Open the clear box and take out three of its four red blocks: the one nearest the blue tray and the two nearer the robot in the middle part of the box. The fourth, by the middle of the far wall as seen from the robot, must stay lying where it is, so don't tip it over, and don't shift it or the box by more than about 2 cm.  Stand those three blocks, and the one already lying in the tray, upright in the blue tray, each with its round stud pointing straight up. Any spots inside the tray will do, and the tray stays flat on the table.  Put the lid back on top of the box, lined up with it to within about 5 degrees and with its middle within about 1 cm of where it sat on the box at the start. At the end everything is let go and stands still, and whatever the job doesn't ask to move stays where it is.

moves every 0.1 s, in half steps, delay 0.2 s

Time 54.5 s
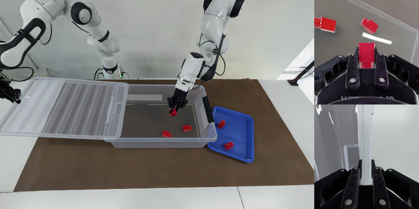C553 R318665376497600499400497500020e389587475 L534684377471587460414458472031e598581496

L581432487513476531490
L579432485513476531490
L579434485513478531490
L577436483513480531490
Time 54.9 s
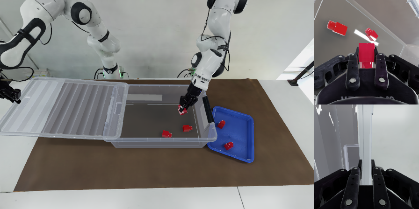C553 R318665376497600499400497500020e389587475 L546675374462584460428446456031e604578502

L577438481513480531490
L575440477513480531490
L575440473513480531490
L575442469513480531490
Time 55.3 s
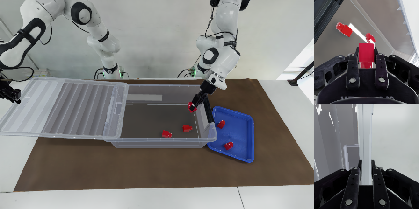C553 R318665376497600499400497500020e389587475 L559668373454580461445440441031e609577506

L579448467515480533490
L581452467517480533490
L583460465519478533490
L585464463519476535490
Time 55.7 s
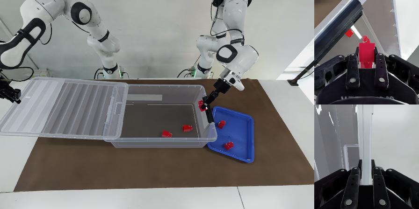C553 R318665376497600499400497500020e389587475 L571661370446575462463438430031e612577507

L586480461523476535490
L586494457525476535490
L584518453525476533490
L580536447527476533490
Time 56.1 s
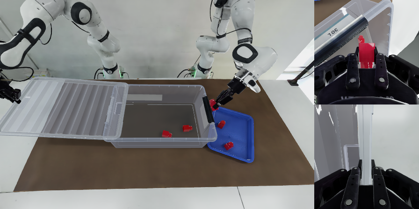C553 R318665376497600499400497500020e389587475 L584658369437569463483442420031e614577505

L572554447527478531490
L566564446527480529490
L562572446525482529490
L558574448525482527490
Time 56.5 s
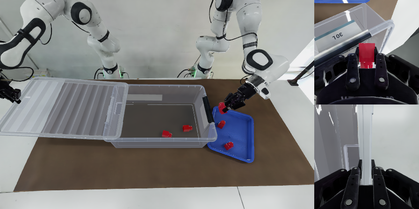C553 R318665376497600499400497500020e389587475 L596664366430562464503452412031e615579498

L556578450525484527490
L556578452525486527490
L556578450523486527490
L558580450523486527490
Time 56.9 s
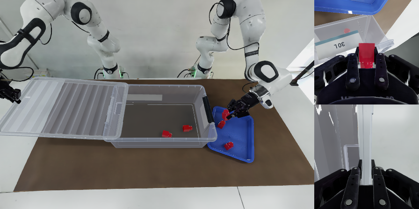C553 R318665376497600499400497500020e389587475 L603675364425556465517466408031e616583487

L558582450525486525490
L558584450525488525490
L556586450525490525490
L554586450523490525490
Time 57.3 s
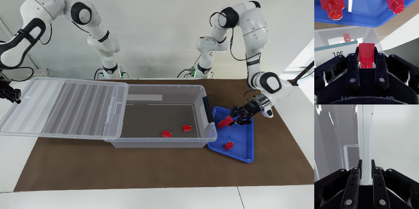C553 R318665376497600499400497500020e389587475 L610686361421551466528480406031e618590475

L540566457515494519490
L532562459511496514490
L523552463510496512490
L519546465508496512490
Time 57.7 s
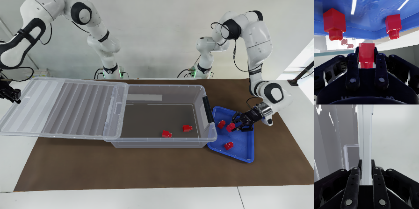C553 R318665376497600499400497500020e389587475 L617697358418547467534492406031e621598465

L517540469508498512490
L517538473504498510490
L515534475504498508490
L511530474502498508490
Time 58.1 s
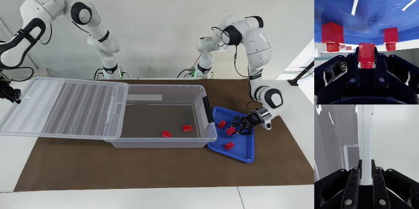C553 R318665376497600499400497500020e389587475 L618703356417545467535497406031e623602461

L509526476500500508490
L509526476500500506490
L509526476500500506490
L511526476500500506490
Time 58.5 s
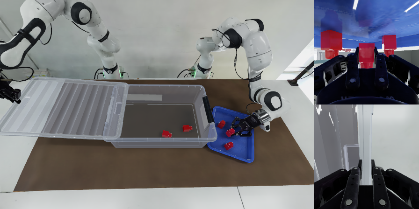C553 R318665376497600499400497500020e389587475 L619707356417545468536499407031e624605459

L509520478500500506490
L509516478498500506490
L509510480498500506490
L507508480498500506490
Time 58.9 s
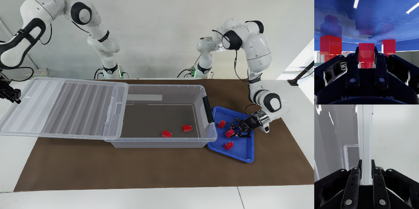C553 R318665376497600499400497500020e389587475 L619709355417545468536500407031e624606458

L507506480498500506490
L507506480498500506490
L507508482
L506508488
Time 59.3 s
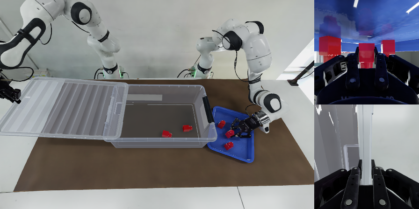C553 R318665376497600499400497500020e389587475 L619709354416544467536500407031e625607457

L504506492
hold
L498496500
L496494502
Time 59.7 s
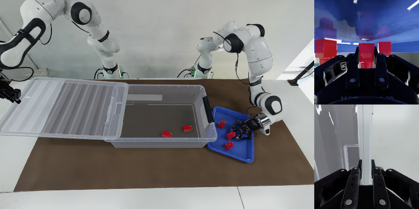C553 R318665376497600499400497500020e389587475 L621710353415542467536500407031e627610456

L496494504
L498496504
L498496504
L498496504
L498496504
L498496504
L498496504
L498498506
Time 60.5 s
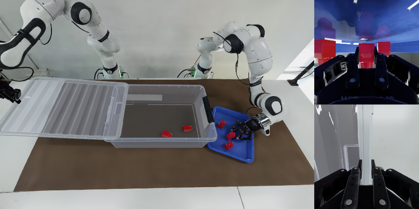C553 R318665376497600499400497500020e389587475 L620710352415542467536500407031e627610456

L498500506
L498502506
L498504506
L500502504
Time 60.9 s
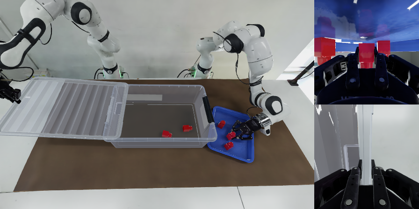C553 R318665376497600499400497500020e389587475 L620709352415542467536500407031e627610456

hold
hold
hold
L502504500
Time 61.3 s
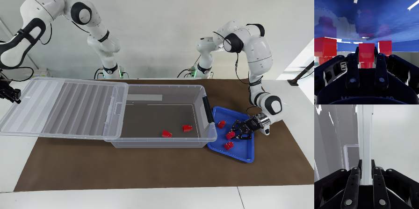C553 R318665376497600499400497500020e389587475 L620709353415542467536500407031e627609456

L502504500
hold
hold
hold
hold
